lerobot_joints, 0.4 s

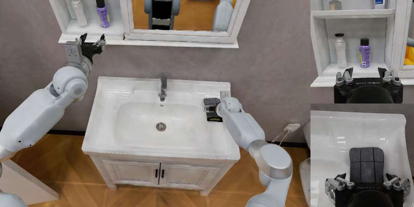R joints 11 60 -72 40 104 -35 7, 776 -317 -33, 53 4 -85, 6 -100 -1, 101. L joints -27 -38 40 -96 -100 27 -47, 742 251 490, 98 0 -18, 0 -100 -1, 65. Camera 38 -25 1051, 57 3 -82, 6 -100 0
{"right_j1.pos": 10.6, "right_j2.pos": 59.7, "right_j3.pos": -72.2, "right_j4.pos": 40.4, "right_j5.pos": 103.9, "right_j6.pos": -34.7, "right_j7.pos": 6.9, "right_grip.pos": 100, "left_j1.pos": -26.8, "left_j2.pos": -37.9, "left_j3.pos": 40.4, "left_j4.pos": -96.1, "left_j5.pos": -100.1, "left_j6.pos": 27.0, "left_j7.pos": -46.5, "left_grip.pos": 65}

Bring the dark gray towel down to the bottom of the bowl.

{"right_j1.pos": 11.1, "right_j2.pos": 60.6, "right_j3.pos": -74.8, "right_j4.pos": 39.2, "right_j5.pos": 105.5, "right_j6.pos": -34.2, "right_j7.pos": 6.8, "right_grip.pos": 36, "left_j1.pos": -26.8, "left_j2.pos": -37.9, "left_j3.pos": 40.4, "left_j4.pos": -96.1, "left_j5.pos": -100.1, "left_j6.pos": 27.0, "left_j7.pos": -46.5, "left_grip.pos": 66}
